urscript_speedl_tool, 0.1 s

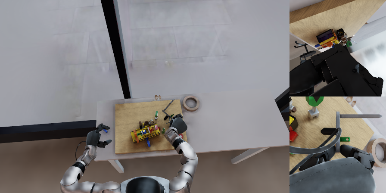R 149 1104 455, -21 77 61, 66 -35 67, 8, tips -10 70 123, -10 86 122, -47 34 57. L -221 1021 342, 87 38 31, -14 -41 90, 54, tips 30 45 122, 32 108 127, 51 33 44. Camera 1173, -2 87 49, 100 2 0

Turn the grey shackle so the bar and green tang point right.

speedl(in_tool([0.000, 0.000, 0.000, 0.00, 0.00, 0.00]), a=5) # right
rq_move(255) # right
set_thumb([0.000, 0.000, 0.000]) # right
set_index([0.000, 0.000, 0.000]) # right
set_middle([0.000, 0.000, 0.000]) # right
speedl(in_tool([0.000, 0.000, 0.000, 0.00, 0.00, 0.00]), a=5) # left
rq_move(93) # left
set_thumb([0.000, 0.000, 0.000]) # left
set_index([0.000, 0.000, 0.000]) # left
set_middle([0.000, 0.000, 0.000]) # left
